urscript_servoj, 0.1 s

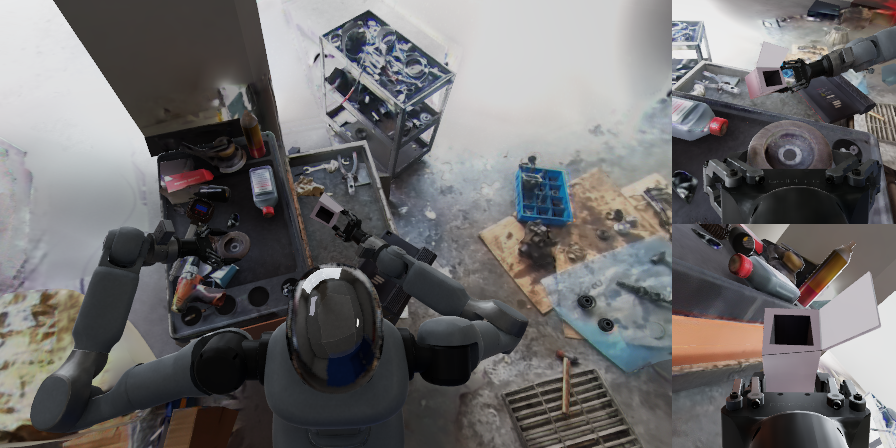R joints -46 48 -27 103 -1 -11 4, 535 -6 -6, 76 60 -25, 59 -47 65, 54. L joints 123 -19 -87 -112 -45 28 69, 357 287 147, 29 -72 -63, -90 -42 8, 98. Camera -127 -1 1198, 46 -1 -89, -3 -100 -1
servoj([-0.8014, 0.8399, -0.4770, 1.8002, -0.0127, -0.1980, 0.0759]) # right
rq_move(120) # right
servoj([2.1472, -0.3390, -1.5235, -1.9558, -0.7849, 0.4873, 1.2017]) # left
rq_move(10) # left

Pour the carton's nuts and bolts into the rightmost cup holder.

servoj([-0.8091, 0.8720, -0.4450, 1.7581, 0.1024, -0.2264, 0.0365]) # right
rq_move(157) # right
rq_move(45) # left
